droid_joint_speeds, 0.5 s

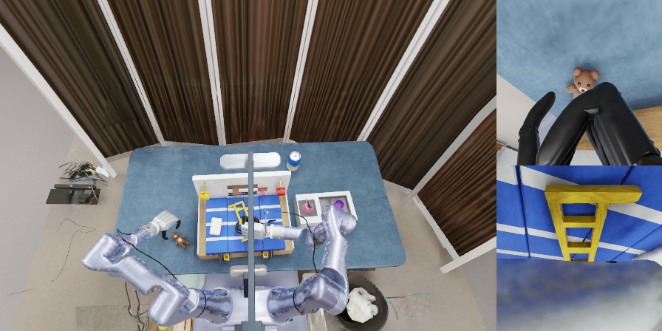R joints 67 -86 -11 -85 -102 63 -72, 355 3 142, 63 23 -74, -34 94 0, 63, tips -22 83 134, -33 135 147, -31 77 88, -46 80 76, -61 81 63. L joints -40 -63 11 -76 104 43 -18, 334 354 58, -39 -25 -89, 80 -56 -20, 57, tips 23 85 126, 42 133 141, 32 81 73, 48 82 65, 64 82 55. Camera -92 9 1389, 51 -2 -86, -3 -100 0

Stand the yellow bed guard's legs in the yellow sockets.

[-0.04, -0.29, -0.04, 0.47, -0.06, 0.07, 0.19, 0.33, 0.000, 0.000, 0.000, 0.000, 0.000, 0.000, 0.000, 0.000, 0.000, 0.000, 0.000, 0.000, 0.000, 0.000, 0.000, 0.00, 0.00, 0.00, 0.00, 0.00, 0.00, 0.00, 0.46, 0.000, 0.000, 0.000, 0.000, 0.000, 0.000, 0.000, 0.000, 0.000, 0.000, 0.000, 0.000, 0.000, 0.000, 0.000]
